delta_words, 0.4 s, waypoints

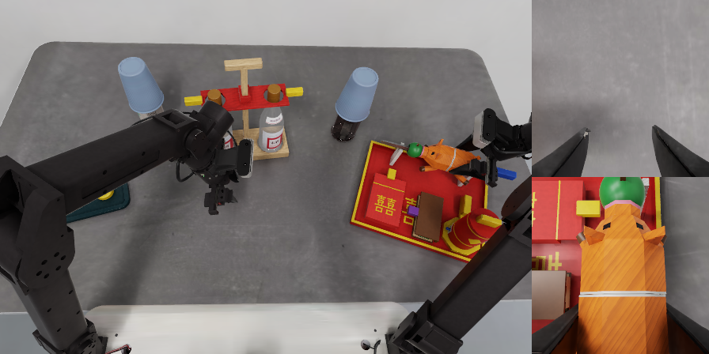R 453 648 385, -47 87 16, 33 1 94, 54. L -52 671 314, 37 93 -2, -5 -1 -100, 47. Camera 747, 3 89 46, 100 -3 0

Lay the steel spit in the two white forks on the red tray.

R right 8 down 7 away 9 tipaway 1 tipleft 2 close 41 L right 0 tipaway 0 open 1
